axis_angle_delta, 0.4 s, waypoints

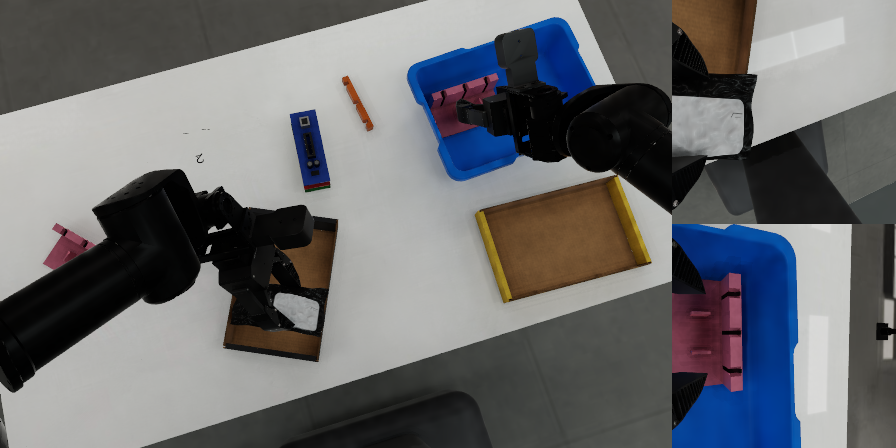R 567 -330 86, 57 2 -82, 3 -100 0, 63. L 319 78 119, -52 -30 -80, -84 35 42, 64. Camera 209 37 1024, 23 -7 -97, -29 -96 0

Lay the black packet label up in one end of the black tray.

right position: 0.0 0.0 0.0; rotation: 0.15 -0.74 0.66 0.1; gripper: 6.3
left position: -1.7 1.0 -2.9; rotation: 0.69 -0.47 -0.56 10.9; gripper: 5.2
